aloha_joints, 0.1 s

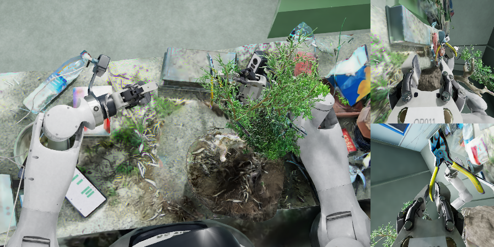R joints -75 -57 76 -80 60 29 55, 497 -135 198, 41 90 14, -51 36 -78, 13. L joints 70 -74 -70 -83 -3 5 -56, 504 33 150, 37 -88 -29, -9 -35 93, 49. Camera 130 -12 1257, 24 -3 -97, -11 -99 0
[1.219, -1.291, -1.220, -1.449, -0.048, 0.092, -0.969, 0.39, -1.310, -0.994, 1.332, -1.392, 1.053, 0.507, 0.967, 0.10]

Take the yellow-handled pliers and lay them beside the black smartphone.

[1.206, -1.460, -1.209, -1.338, -0.074, 0.100, -0.851, 0.40, -1.310, -0.994, 1.332, -1.392, 1.053, 0.507, 0.967, 0.00]
